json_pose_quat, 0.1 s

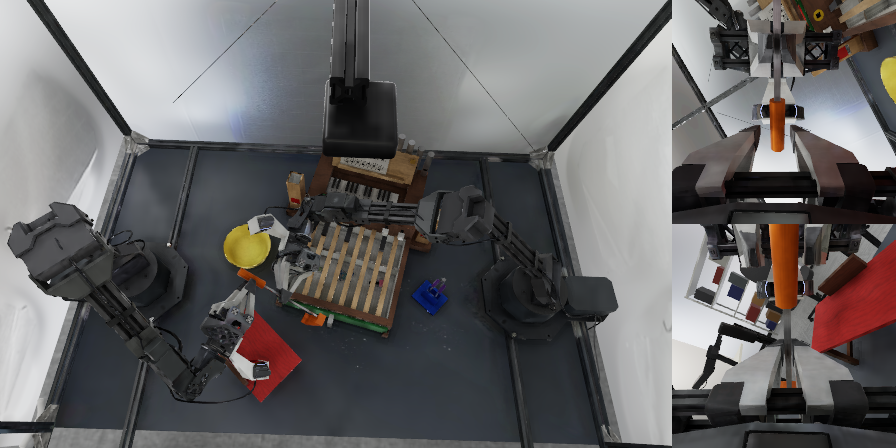R -66 100 185, -97 23 -9, 19 48 -85, 6. L -55 174 233, 92 -39 -3, 18 49 -85, 29. Camera -283 6 998, 43 0 -90, 4 -100 2
{"right": {"position": [-0.066, 0.100, 0.185], "rotation": [0.621, -0.436, -0.596, 0.262], "gripper": 0.006}, "left": {"position": [-0.055, 0.174, 0.233], "rotation": [0.528, -0.222, 0.682, -0.455], "gripper": 0.029}}

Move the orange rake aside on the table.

{"right": {"position": [-0.064, 0.100, 0.185], "rotation": [0.622, -0.436, -0.596, 0.261], "gripper": 0.000}, "left": {"position": [-0.091, 0.188, 0.225], "rotation": [0.475, -0.245, 0.733, -0.420], "gripper": 0.030}}
